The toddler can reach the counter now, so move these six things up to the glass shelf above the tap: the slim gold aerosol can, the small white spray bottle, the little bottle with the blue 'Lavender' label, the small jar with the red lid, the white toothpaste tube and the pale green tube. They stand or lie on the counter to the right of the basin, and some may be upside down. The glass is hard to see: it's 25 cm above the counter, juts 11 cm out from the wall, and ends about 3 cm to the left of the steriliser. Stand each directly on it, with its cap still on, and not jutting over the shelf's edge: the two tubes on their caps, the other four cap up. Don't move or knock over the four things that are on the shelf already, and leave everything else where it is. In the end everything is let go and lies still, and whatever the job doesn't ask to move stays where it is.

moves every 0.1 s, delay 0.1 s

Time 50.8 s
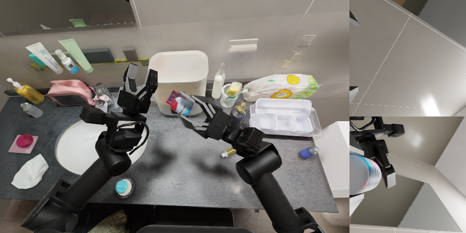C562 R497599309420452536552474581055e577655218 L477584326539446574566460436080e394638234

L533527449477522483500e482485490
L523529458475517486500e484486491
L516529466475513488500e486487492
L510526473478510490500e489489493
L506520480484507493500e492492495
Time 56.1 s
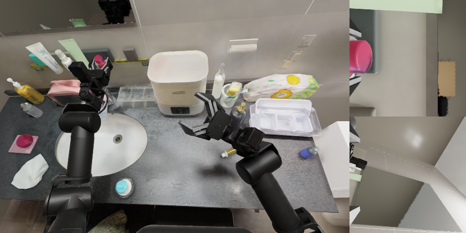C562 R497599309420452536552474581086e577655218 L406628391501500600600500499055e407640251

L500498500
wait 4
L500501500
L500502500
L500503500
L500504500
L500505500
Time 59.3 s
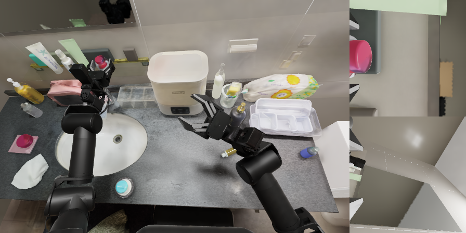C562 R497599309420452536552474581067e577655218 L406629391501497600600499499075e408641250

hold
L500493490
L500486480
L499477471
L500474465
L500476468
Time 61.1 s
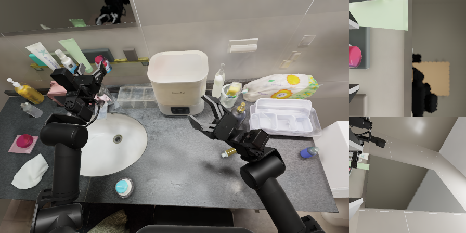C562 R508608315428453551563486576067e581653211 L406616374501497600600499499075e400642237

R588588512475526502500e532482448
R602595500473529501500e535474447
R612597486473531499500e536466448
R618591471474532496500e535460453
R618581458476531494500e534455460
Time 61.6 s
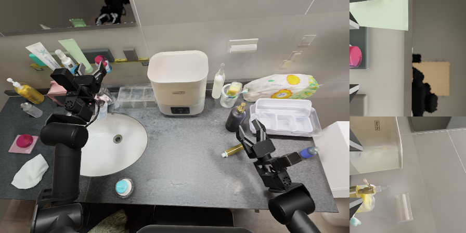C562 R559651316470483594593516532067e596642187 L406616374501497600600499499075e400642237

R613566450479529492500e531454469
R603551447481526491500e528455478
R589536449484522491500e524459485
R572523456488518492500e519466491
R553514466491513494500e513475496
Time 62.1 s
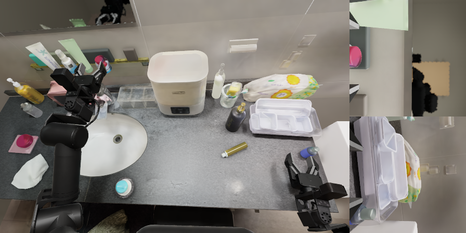C562 R612677291519515597598506479067e610621174 L406616374501497600600499499075e400642237

R530508480494507496500e508485498
R511503492498502498500e503494500
R502501498
hold
hold
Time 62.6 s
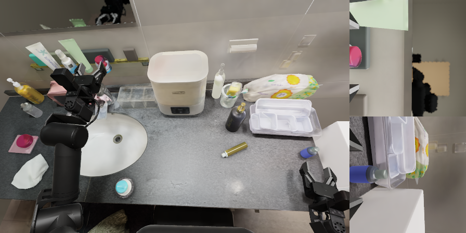C562 R623679284529520594595500470067e613616173 L406616374501497600600499499075e400642237

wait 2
R502503504e500503503
R506507518e499511510
R509509533e499519519
R511507543e499522525
R510505542e498520525
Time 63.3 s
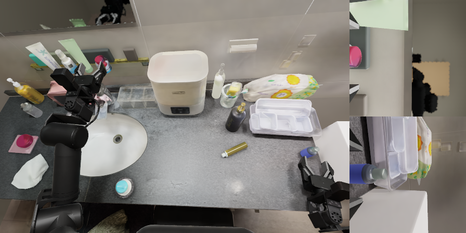C562 R626683292529521594596500471067e613620177 L406616374501497600600499499075e400642237

R507501530e499513518
R503500513e499506508
R501501503
hold
hold
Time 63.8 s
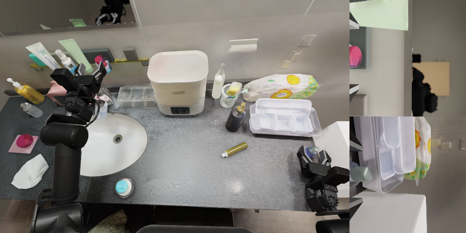C562 R628684302529520594596500471067e613625184 L406616374501497600600499499075e400642237

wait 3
R500500500500500500460 L500500500500500500487
R500500500500500500460 L500500500500500500487
R500500500500500500460 L500500500500500500491
R500500500500500500464
R500500500500500500465
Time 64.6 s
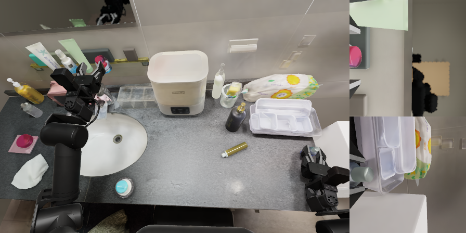C562 R628684302529520594596500470035e613624184 L406616374501497600600499499064e400642237

R500500500500500500465
R500499500500500500465
hold
R496484500
R492470500501498501490
R471463501505492502490
R455465499507489503490
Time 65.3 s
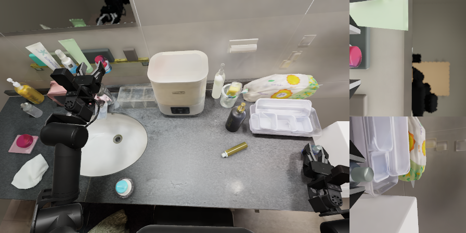C562 R624675302525518595597502474035e616619183 L406616374501497600600499499064e400642237

R448467498507488504490
R448466499508488504490
R448467499509488504490
R448467499508488504490
R448467499508487504490
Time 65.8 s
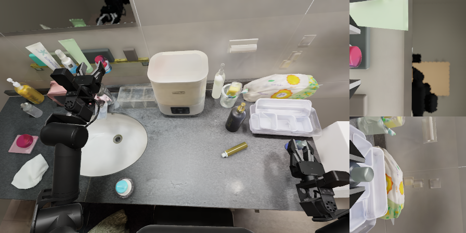C562 R600660302505507600599510494035e617615181 L406616374501497600600499499064e400642237

R447466499509487504490
R448467499508488505490
R447465499509487505490
R447465499509487504490
R449465500509488505490
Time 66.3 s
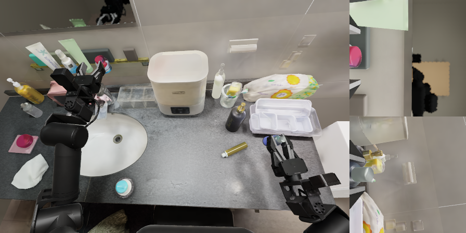C562 R573644302482492598597515519035e617617183 L406616374501497600600499499064e400642237

R448465499509487505490
R448465499509487505490
R448464499509488505490
R449464499509488504490
R449463499509487504490
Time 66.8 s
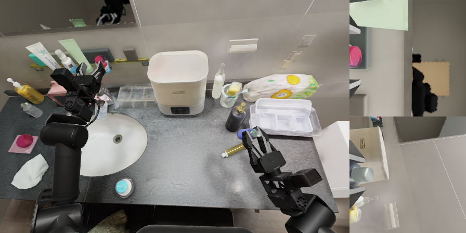C562 R547628302462476590589518542035e613626188 L406616374501497600600499499064e400642237

R449463499509488505490
R448463498509488505490
R449463498509488505490
R457467498508490504490
R464472498507492503490
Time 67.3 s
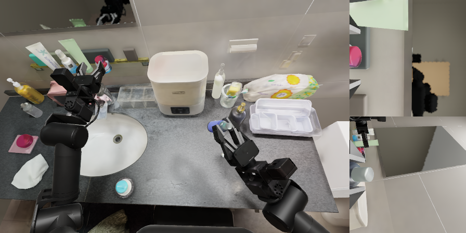C562 R521612302446462575576516563035e605638197 L406616374501497600600499499064e400642237

R480483498504495502490
R494492499
R500498499
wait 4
L511494501501504502500e498498502
L543477499502513506500e494493506
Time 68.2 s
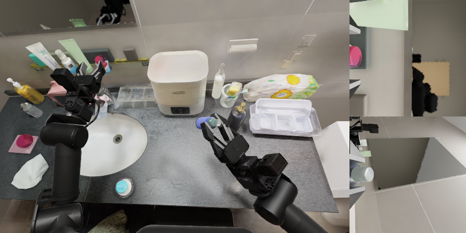C562 R514607302443457570572515568035e601642202 L406616374502497600600499498064e399641238

L584458492504524511500e490487512
L618449477506534516500e487481516
L636456454505540520500e484476517
L639473430503543524500e482473517
L628494409501544526500e482470515
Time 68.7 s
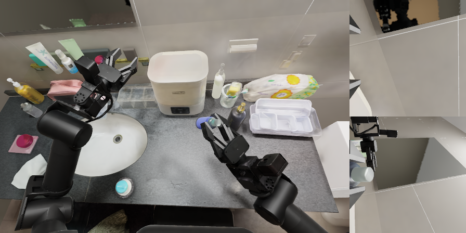C562 R514607302443457570572515568035e601642202 L465598354561502579575530441064e393632244

L605515397499541527500e483470512
L577530396497536527500e484472509
L550535406496530524500e487475506
L528530427497522518500e490481503
L513519455498513511500e494489502
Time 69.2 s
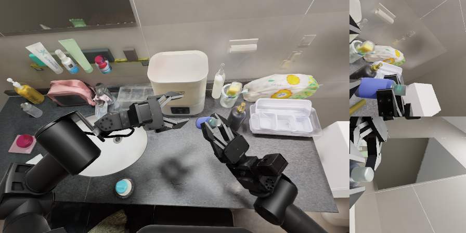C562 R514607302443457570572515568035e601642202 L498609309587536534516545412064e386620249

L504508482499505505500e498495501
L501501497
hold
hold
hold
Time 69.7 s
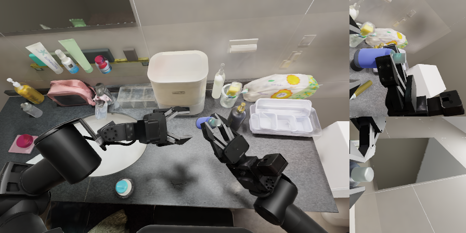C562 R514607302443457570572515568035e601642202 L500613301587542527506545411064e386618250

hold
L508504503e506505505
L525513510500500499500e520515518
L539519513e532520527
L536518507e529515524
L518508501e514505512
L504502501
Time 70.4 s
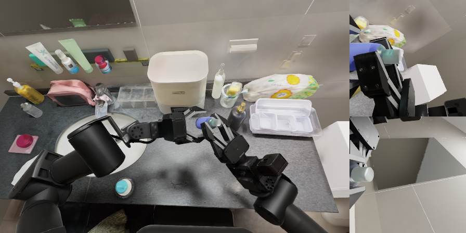C562 R514607302443457570572515568035e601642202 L513619304587541526506545411064e395624257

hold
hold
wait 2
L500500501500500501460
L500500500500500501460
L500500500500500500460
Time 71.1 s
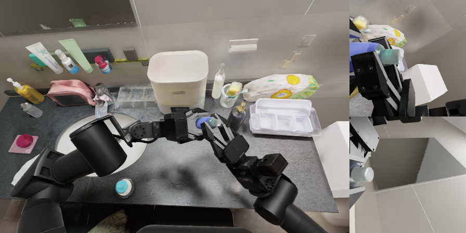C562 R514607302443457570572515568035e601642202 L514619304587542527506545411044e396624258

L500500500500500500465
L500500500500500500465
L500500500500500500465
R500499500500500500532
R500499500500500500532
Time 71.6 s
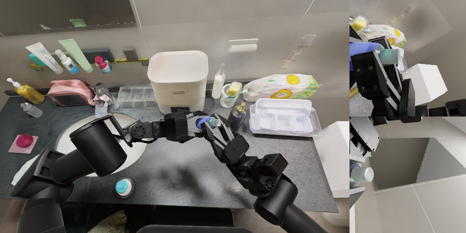C562 R514607302443457570572515568036e602642202 L514619304587542527506545411035e396624258

R500500501500500500527
R500501501500500500509
hold
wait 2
L500497506501499499490e501501500
L497489524502495495490e504504500
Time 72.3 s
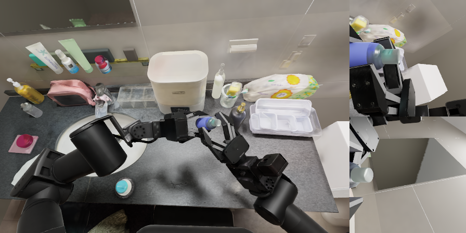C562 R514607302443457570572515568065e601642202 L514619305587542527506545411035e396624258

L492479548503488489490e507509500
L481472570503482484490e511513499
L467470584503478481490e514517498
L449473595503473479490e517519497
L431481598501470478490e519521496
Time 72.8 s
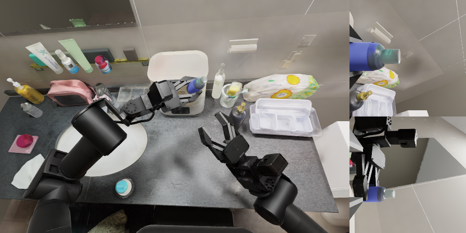C562 R514607302443457570572515568065e601642202 L505607337583518553542544420035e401630258

L413495594500468478490e520521494
L399513585498466479490e520521492
L392532570496467480490e520520490
L393546553495469482490e519519489
L401555535494471485490e516516489
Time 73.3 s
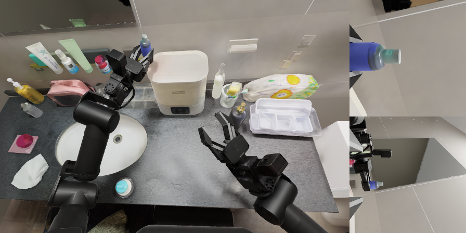C562 R514607302443457570572515568065e601642202 L458610381541495591590517461035e411640254

L417555520494476488490e514513490
L439547509495482492490e511510493
L464529503496489495490e506506495
L486511500498496498490e502502498
L497501500
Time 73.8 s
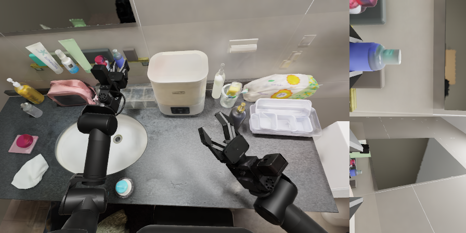C562 R514607302443457570572515568065e601642202 L427631390508500600600500492035e416645250

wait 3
L500501500
L500502500
L500502500
L500502500
L500502500
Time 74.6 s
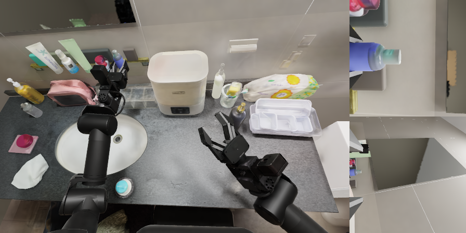C562 R514607302443457570572515568065e601642202 L426632390508500600600500492035e416645250

L500503500
L500503500
L500503500
L501502500
L501502500
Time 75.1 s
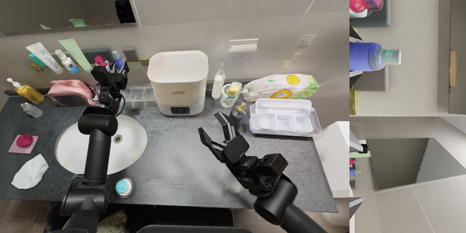C562 R514607302443457570572515568065e601642202 L426633390508500600600500492035e417645250

L501503500
L500503500
L501504500
L501504500
L501505500
